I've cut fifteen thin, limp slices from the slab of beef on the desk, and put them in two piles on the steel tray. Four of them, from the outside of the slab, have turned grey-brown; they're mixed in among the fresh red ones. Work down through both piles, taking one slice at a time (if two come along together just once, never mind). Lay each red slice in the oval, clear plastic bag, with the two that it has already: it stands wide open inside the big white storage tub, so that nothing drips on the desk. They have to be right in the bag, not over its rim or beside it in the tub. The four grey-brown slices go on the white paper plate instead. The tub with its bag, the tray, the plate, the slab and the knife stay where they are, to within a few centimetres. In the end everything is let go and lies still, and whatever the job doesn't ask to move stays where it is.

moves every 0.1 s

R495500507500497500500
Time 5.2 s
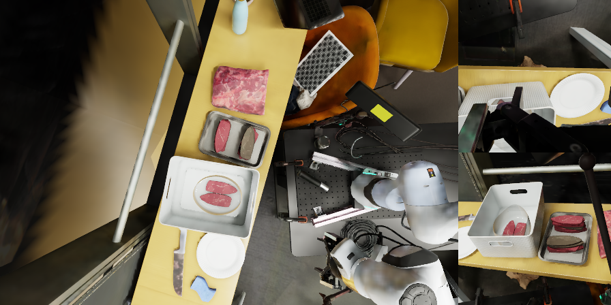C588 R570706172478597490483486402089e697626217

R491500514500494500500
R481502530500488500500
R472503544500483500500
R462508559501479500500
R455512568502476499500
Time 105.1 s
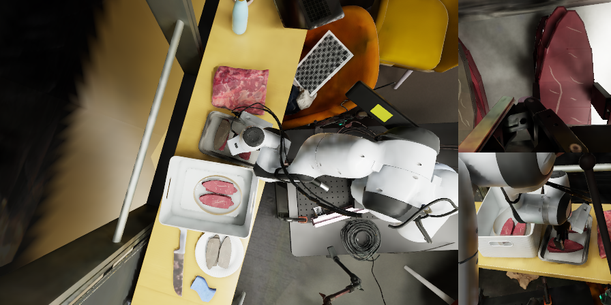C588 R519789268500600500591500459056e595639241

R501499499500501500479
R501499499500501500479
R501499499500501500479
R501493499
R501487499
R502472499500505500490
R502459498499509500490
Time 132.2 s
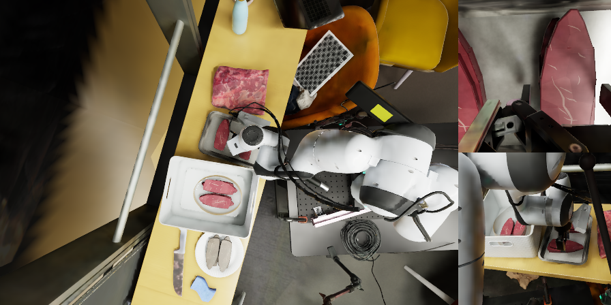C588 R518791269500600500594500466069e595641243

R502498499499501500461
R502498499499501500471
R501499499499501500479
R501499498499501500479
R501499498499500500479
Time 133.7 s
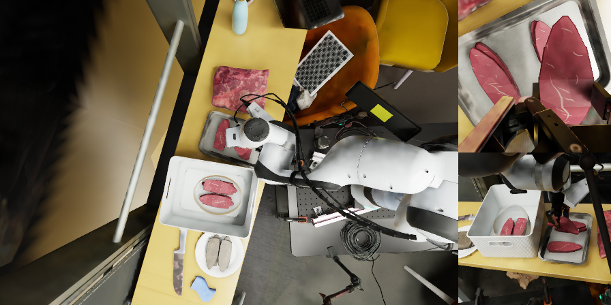C588 R517754268499600499572500431056e611625234

R489439472501536499490
R482458465501534499490
R480479467501529499490
R480493473500524499490
R484500487500516499490
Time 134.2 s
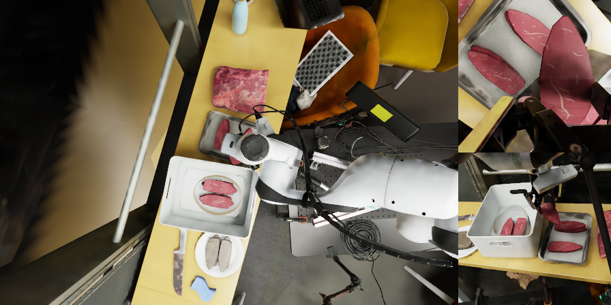C588 R513740256499600500544500410056e617620227

R488502497500510499490
R490502503501507499490
R490502505501505499490
R490502504501504499490
R490502503501503499490
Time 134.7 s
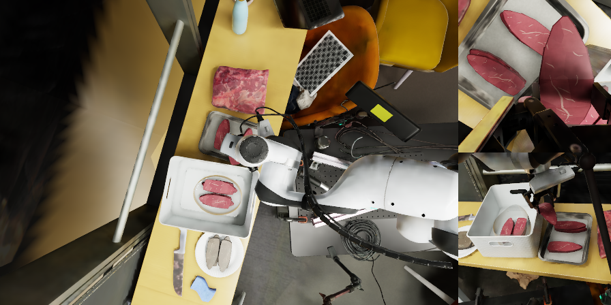C588 R513739255499600500539500408056e617620226

R490502503
R492503502
R495503502
R498502502
R500500502
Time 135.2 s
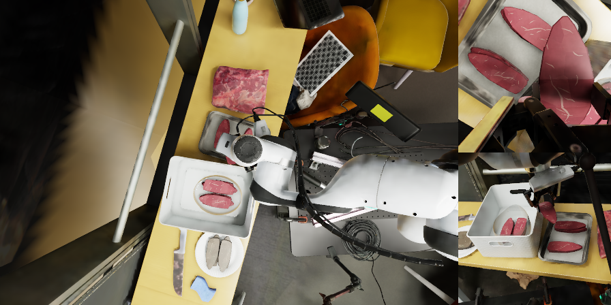C588 R510740255500600500537500407056e614621227

R502498502
R502498501
R503498501
R503498500
R502498500
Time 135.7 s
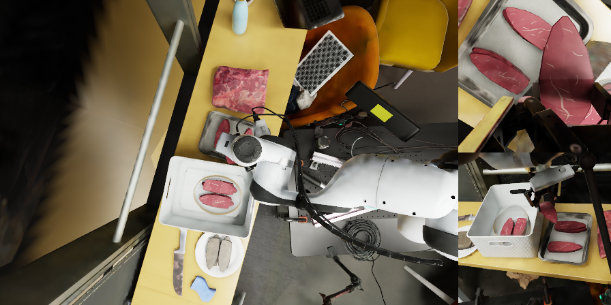C588 R510740256500600501537500407056e614621227

R502498500
R502498499
R502498499
R499499492500503500490
R495499485500506500490
R487500469500511500490
R479501456500515500490
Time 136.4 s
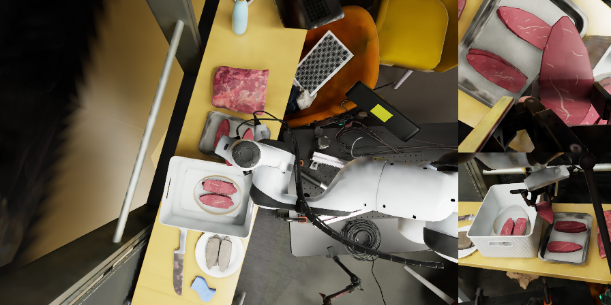C588 R509740252500600501530501405056e613622226

R470504441498519500490
R462508432495522499490
R457517429492523499490
R454525428488524499490
R454538431485524499490
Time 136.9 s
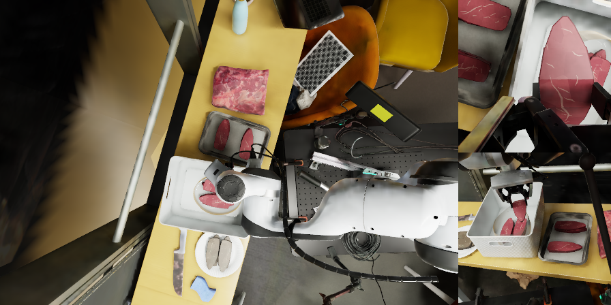C588 R498741226500600496504496400056e607625222

R455548435484523499490
R458562444486519500490
R461572451489516501490
R468575462493511502490
R474573470495507502490
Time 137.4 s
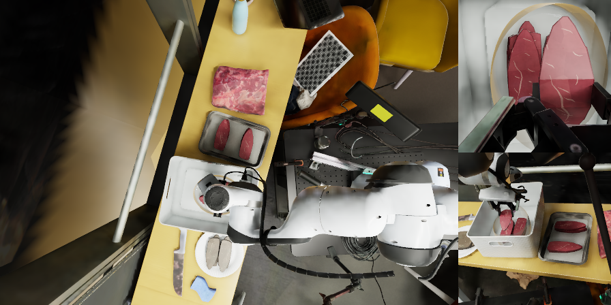C588 R488762208499599485485485402056e593636220

R479562478496505501490
R482553483496503501490
R484540488496503502490
R486531491497503502490
R489522493497502502490
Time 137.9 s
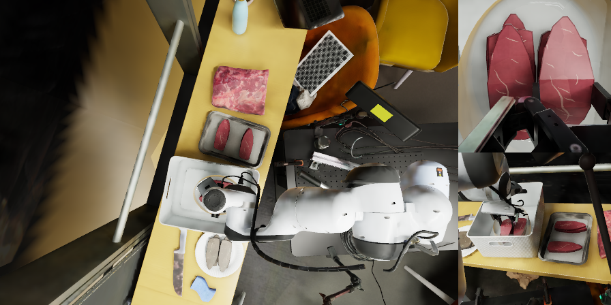C588 R486778204499599484483484403056e585646219

R490516493497502502490
R491512494497502502490
R492509494497502502490
R492508495497502502490
R493508495497502501490
R493508495497502501490
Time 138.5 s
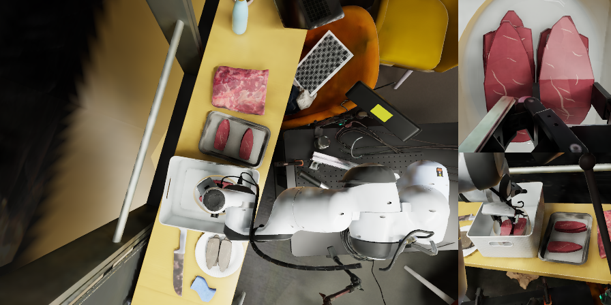C588 R485779204498599484483484403056e584647219

R493508495497502501490
R494508495498501501490
R496506497
R497504498
hold
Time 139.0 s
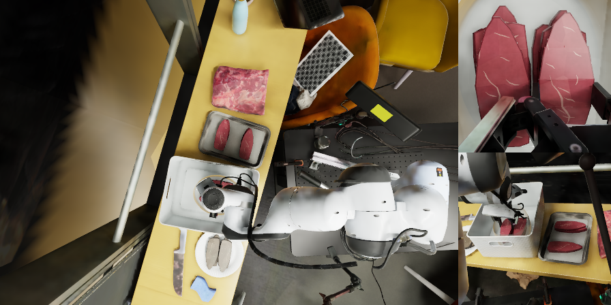C588 R483782202497598482481482404056e582649219

hold
R500498500
R501498501
R502498501
R502499501
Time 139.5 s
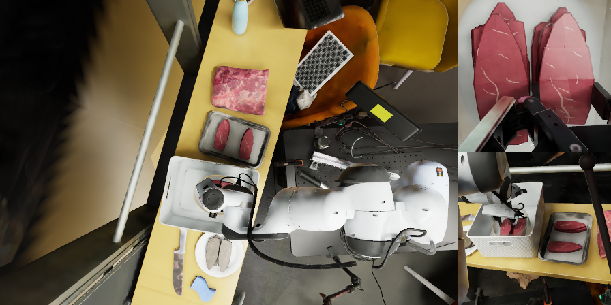C588 R483782202497598482482481403056e582650219

R502499501
R502499501
R502499501
R502499501
R502498501500500500514
R502498501500500500512
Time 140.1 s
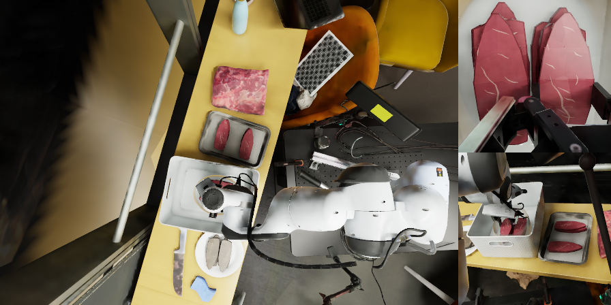C588 R483782202497598482482481403060e582649219

R502493502500500500512
R503487503
R504471507
R505457511
R509437518500497499500
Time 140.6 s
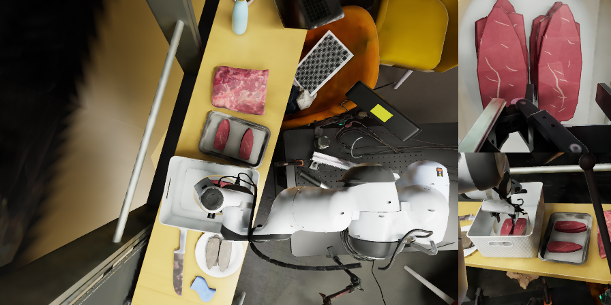C588 R481775204495598482483481403068e585646220

R512423525500493498500
R515419538502486498521
R516421548503481498521
R516437563505475498518
R514453576507471499508
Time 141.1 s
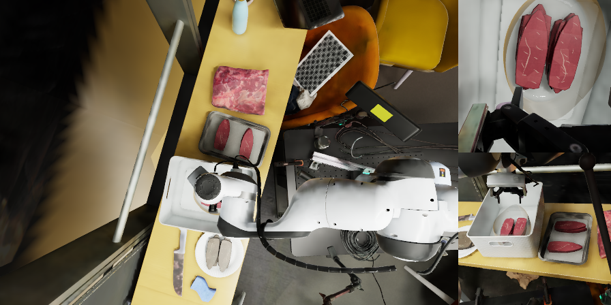C588 R484746218499598482503483402089e595635224

R512473586509467499500
R510486591509465500500
R509497592510463501500
R507501593510461501500
R506513590509460502500
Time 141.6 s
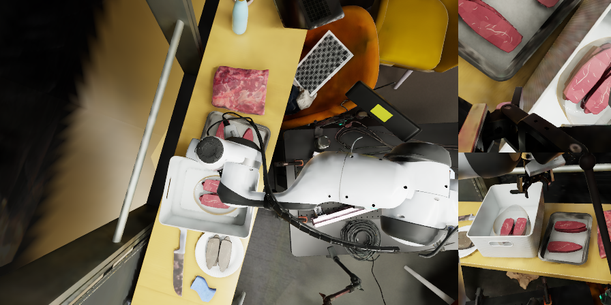C588 R488740251501600492546493412089e598634232

R504524588508460502500
R501546577507460502500
R497563568506461503500
R494580549504463502500
R492590533503464501500
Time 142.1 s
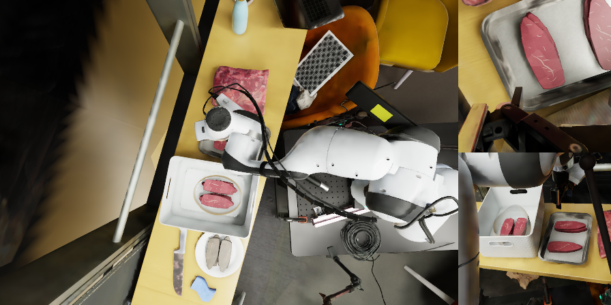C588 R492757276501600498582499443089e595640241

R490587517502468501500
R488579507502471501500
R488565502501476502500
R488553501501480502500
R489539502501487502500
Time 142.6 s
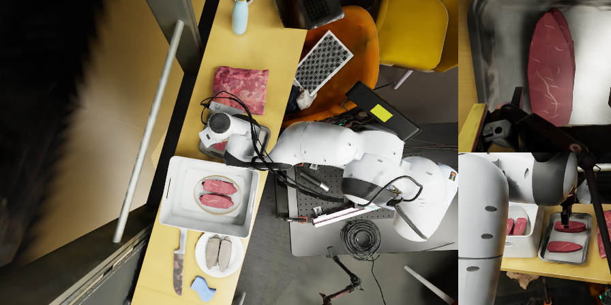C588 R492782277501600499596499471089e588653247

R490529503501493501500
R490520504502497501500
R491514504
R491510504
R492507504
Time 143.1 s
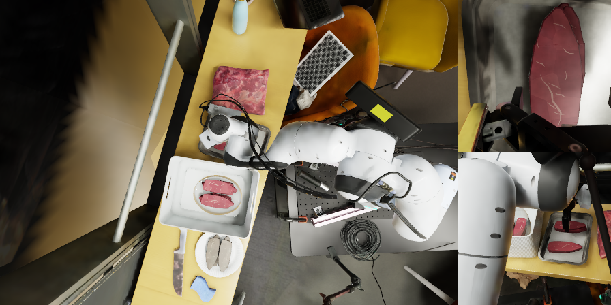C588 R491789276501600499597499476089e586657248

R493506504
R493506504
R493506503
R494506503
R496505502
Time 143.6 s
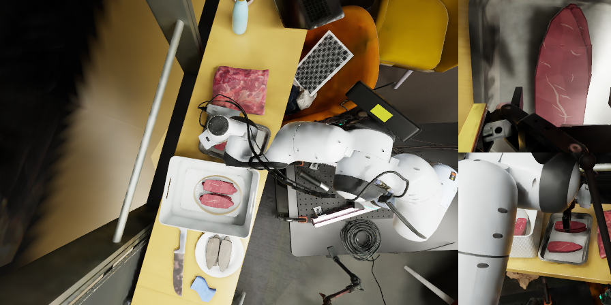C588 R490790277500600500598500478089e585658249

R498503502
hold
hold
R501498500
R501498499
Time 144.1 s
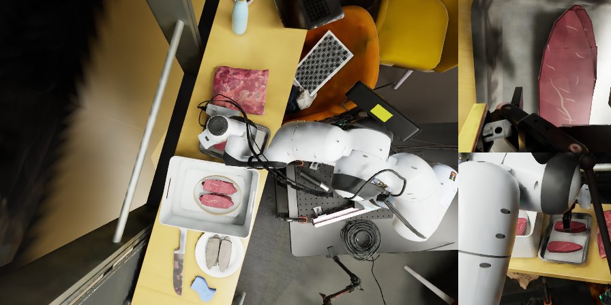C588 R489791277500600500597500477089e585660249

R502498499
R502499499
R502499499
R502499500
R502499500
R502499500
R501499499500500500460
R500499499500500500460
R500499499500500500460
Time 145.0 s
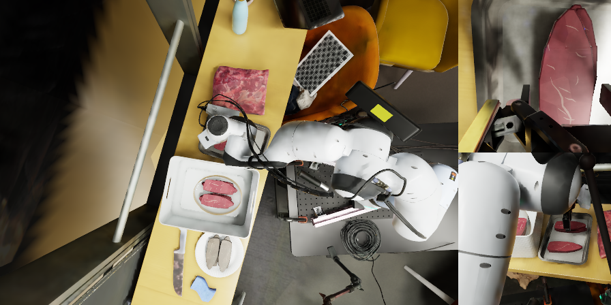C588 R489791277500600500597500476075e585660249

R501499500500500500461
R501499500500500500471
R501499500500500500479
R501499500500500500479
R501499500500500500479
R501493500
R501487500
R501471500500505500490
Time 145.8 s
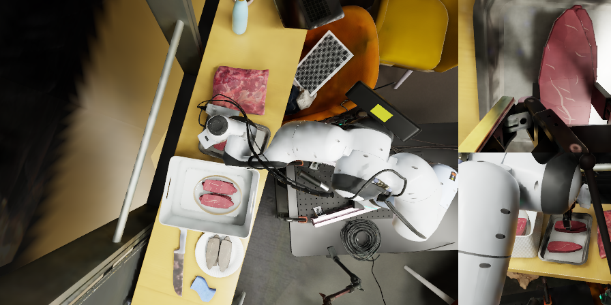C588 R488789278499600501597501476056e585658249

R501458499499510500490
R504439496499519499490
R506425492498526499490
R508417487498533499490
R509414483498537498490
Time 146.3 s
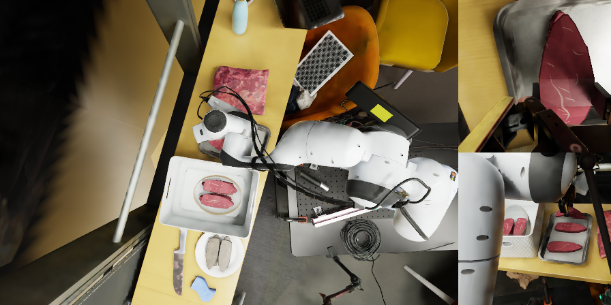C588 R486768278498600501587502451056e590648245

R509417474498540498490
R508421468498541498490
R507438459499539499490
R507454453499537499490
R507474457498531499490
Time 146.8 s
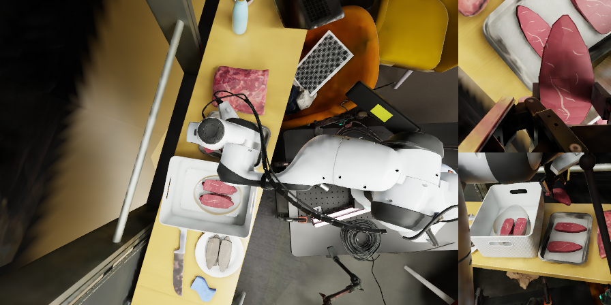C588 R486742267499600502554502416056e597636237

R507488463498526499490
R507496478498517499490
R507499489498510499490
R505499495498505499490
R504498497498503500490
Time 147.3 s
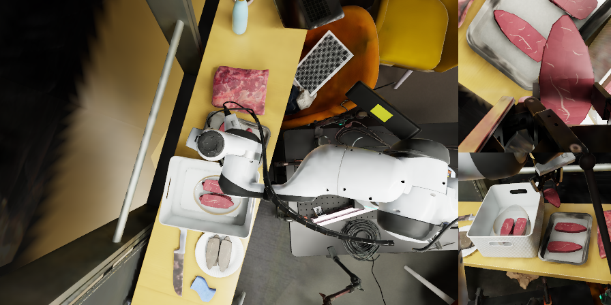C588 R487741261500600502539502408056e598634233

R503497496
R502497495
R502496495
R502497496
R502498498
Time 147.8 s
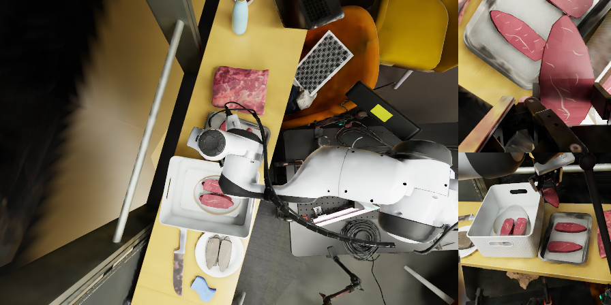C588 R487740260499600500537501407056e598633232

hold
hold
hold
hold
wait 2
R498500491500503500490
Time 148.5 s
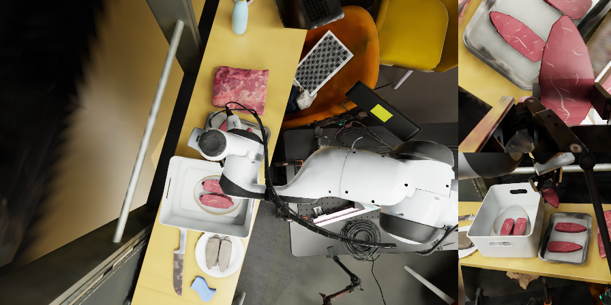C588 R488740260500600500537500407056e598633231

R498500483500508500490
R497501464500516500490
R497502448501522500490
R497505431503527500490
R497507420505529501490
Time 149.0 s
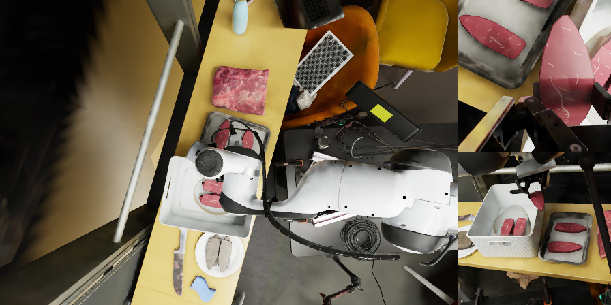C588 R487741243501600500518500402056e598633226

R496517418508530501490
R496526421511529501490
R496547438512525501490
R493565454511522502490
R492576480508515502490
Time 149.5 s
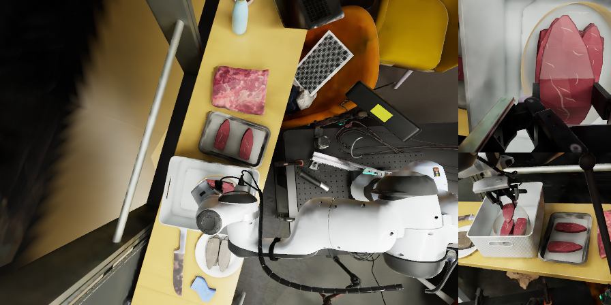C588 R488752214503600508488508401056e594635215

R491580499506509502490
R490570512504505502490
R490558517504503502490
R490542514503502502490
R490531510503501502490
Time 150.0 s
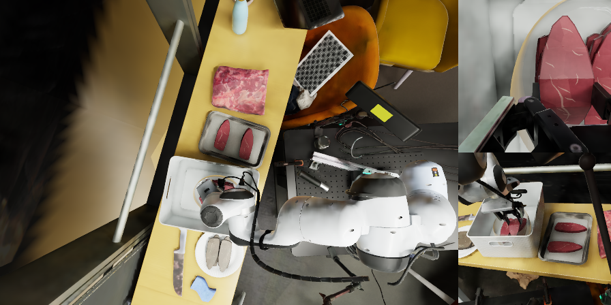C588 R489775216504599510483511402056e586644213

R489521506502501502490
R488515505502501502490
R488510504502501502490
R488508504502501503490
R488507503502501503490
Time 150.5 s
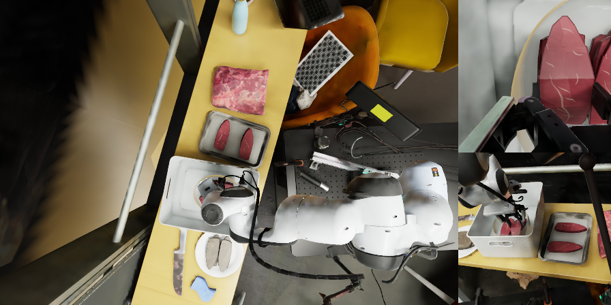C588 R489778217504599510483511402056e585645213

R488507503502501502490
R489508503
R490508503
R490508502
R492506500
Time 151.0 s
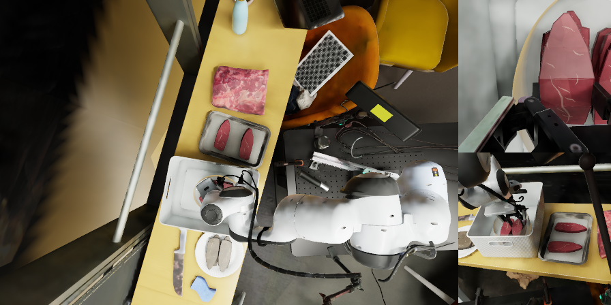C588 R487779218503599512482513402056e584647213

R495503499
R497501498
R499499498
R501498498
R502498499
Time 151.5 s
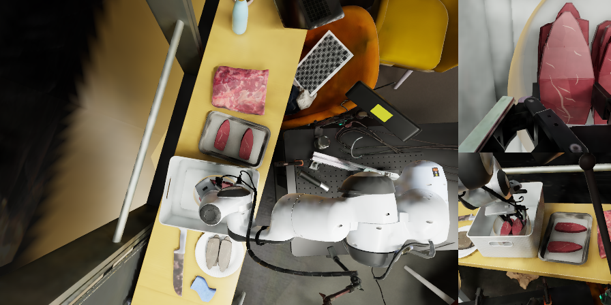C588 R485780218502599512482512403056e583648214

R503499499
R503499500
R503499500
R503499500
R503499500
R503499500
R503498500500500500514
R503498500500500500512
R503492499500500500512
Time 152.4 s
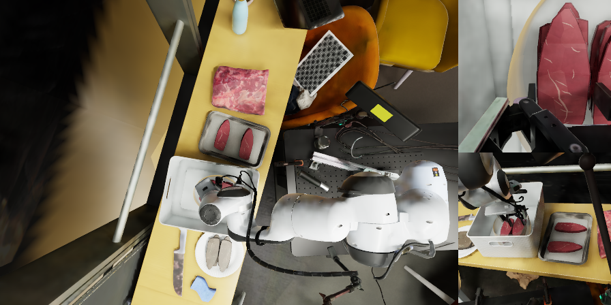C588 R485780218502599512482512402066e583648214

R502487498500500500505
R503470496
R504455494
R509432500500495499521
R514416505500491499520
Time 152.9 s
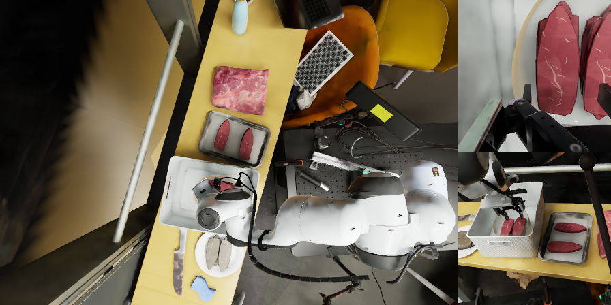C588 R484768217501599512483512402077e587643214

R526415524499482499517
R537421541497476499507
R550442559496469498500
R558460570495465497500
R563479572494461497500
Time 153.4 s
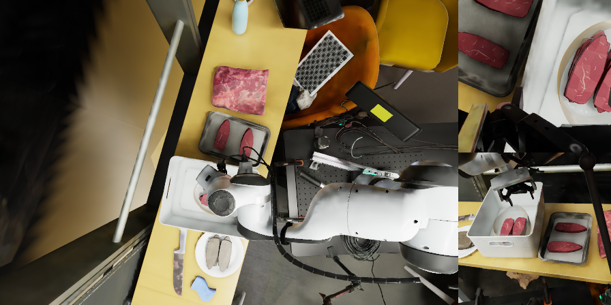C588 R495743236499599511515511402089e604627221

R563489570492459498500
R558506566492457498500
R553518564492455499500
R542540553493455499500
R533559543494455500500
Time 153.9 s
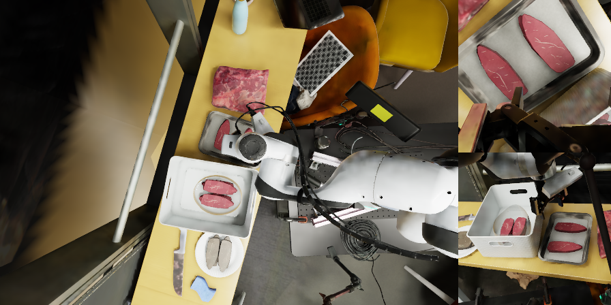C588 R516747263501600504563502423089e613622229

R520576527495457501500
R508589515496459501500
R498589504496463501500
R491584499497465501500
R487570498498471502500
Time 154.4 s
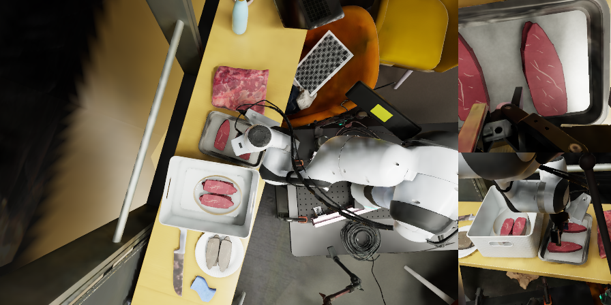C588 R523776267502600500592499460089e604631237

R485558500499476502500
R483542502500485502500
R484532504500491502500
R485522505500495502500
R486516505500497502500
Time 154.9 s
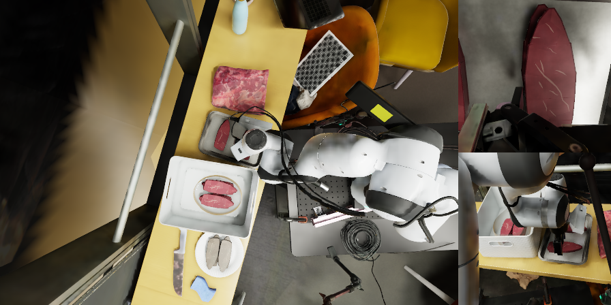C588 R522790265501600500597499474089e596639241

R488510506500497502500
R489507506
R490505506
R490505506
R490505506
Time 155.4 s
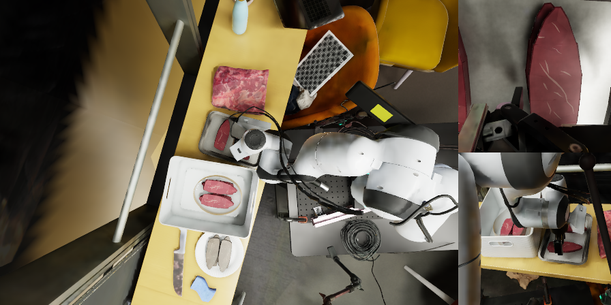C588 R521791265501600500597499476089e595640242

R492505505
R495505504
R498503503
R499501502
hold
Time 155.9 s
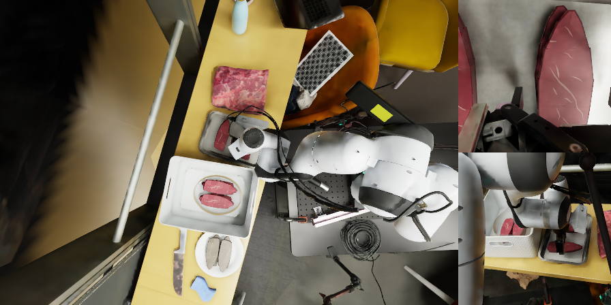C588 R519793266500600500597500477089e594642243

hold
R501498499
R502499499
R502499499
R502499499
R502499499
R502499499
R502499499
R501499498500501500460
R501499498500501500460
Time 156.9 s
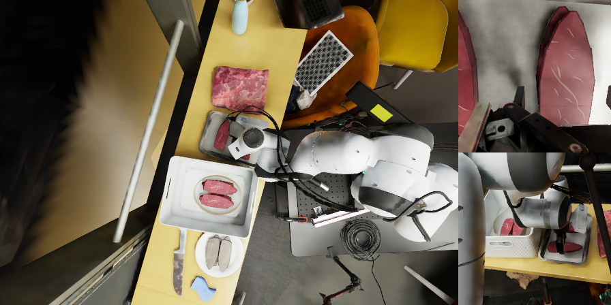C588 R519792267500600500597500477080e594642243

R501499498500501500460
R501499498500501500461
R501499498500501500471
R501499498500500500479
R501499498500500500479
R501499498500500500479
R501493498
